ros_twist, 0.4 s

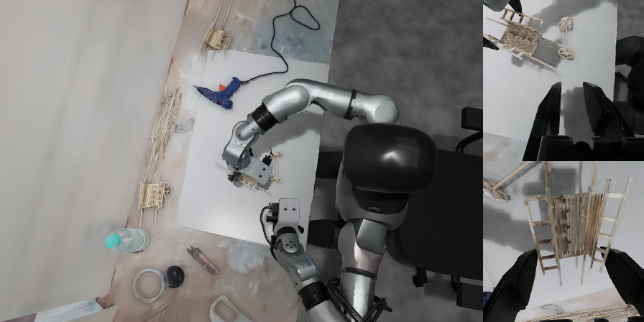R 290 -2 73, -10 -1 -100, 31 95 -4, 70. L 158 83 102, 13 -68 -72, -98 -18 -1, 25. Camera 249 185 978, 5 -22 -97, -98 -22 0

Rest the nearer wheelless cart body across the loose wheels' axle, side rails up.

right_twist: {linear: {x: -0.020, y: 0.003, z: -0.004}, angular: {x: 0.01, y: 0.04, z: 0.21}}
right_gripper: {position: 0.063}
left_twist: {linear: {x: 0.000, y: 0.000, z: 0.000}, angular: {x: 0.00, y: 0.00, z: 0.00}}
left_gripper: {position: 0.026}
